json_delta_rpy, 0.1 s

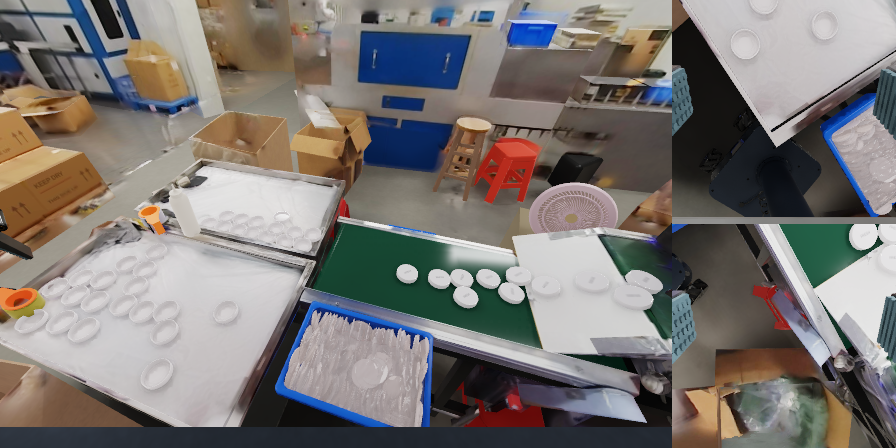R 349 -488 527, 28 0 -96, 64 -74 19, 84. L 353 495 532, 32 -1 -95, 64 -74 22, 84. Base. Camera 107 0 838, 76 1 -65, 0 -100 -1

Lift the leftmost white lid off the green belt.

{"base": {"forward": 4.8, "left": -1.5, "turn_left": 0.1}}
